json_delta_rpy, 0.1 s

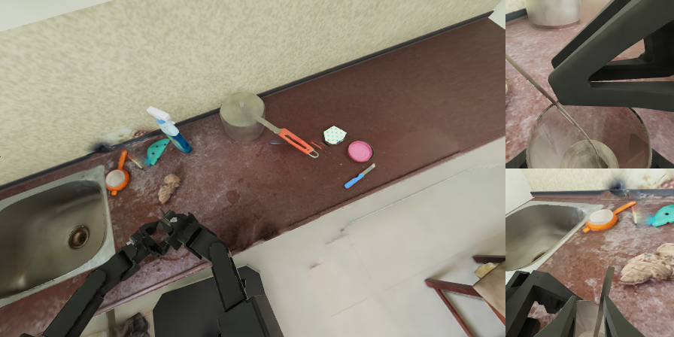R 531 -89 129, 68 69 -27, 64 -73 -25, 21. L 516 -77 73, 49 -82 -29, -86 -51 0, 60. Base. Camera 351 -360 773, 37 -7 -92, -29 -95 -5

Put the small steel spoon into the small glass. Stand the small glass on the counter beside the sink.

{"right": {"position": {"x": -0.6, "y": 0.6, "z": 0.5}, "rotation": {"roll": -0.3, "pitch": 0.0, "yaw": 0.2}, "grip": 0.22}, "left": {"position": {"x": 0.3, "y": 2.2, "z": -0.4}, "rotation": {"roll": -0.1, "pitch": 0.1, "yaw": 0.0}, "grip": 0.48}}
